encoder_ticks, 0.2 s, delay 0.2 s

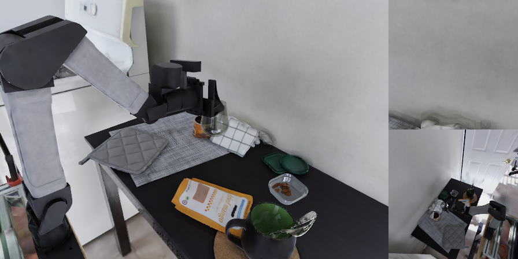R joints 7 98 47 43 2 -9, 491 45 178, 99 8 -14, 10 -98 17, 70. Camera 29 -422 510, 54 65 -54, 77 -64 2
2126,3159,2586,2532,2074,1941,70

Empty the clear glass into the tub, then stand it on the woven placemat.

2124,3260,2491,2752,2046,2043,30
